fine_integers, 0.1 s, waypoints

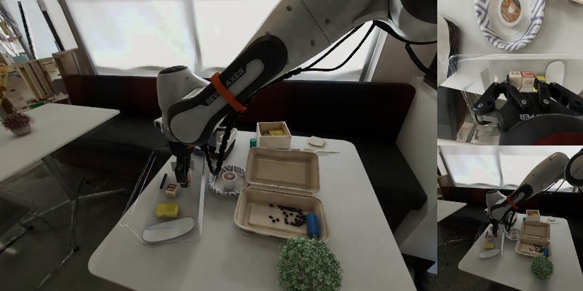R 748 112 74, 7 3 -100, -63 78 -2, 59. Camera 335 399 518, 56 -62 -56, -77 -63 -7
74790,11191,7372,-10217,28866,69,5943

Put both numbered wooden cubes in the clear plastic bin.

76113,10878,3953,-10360,28535,-203,1964
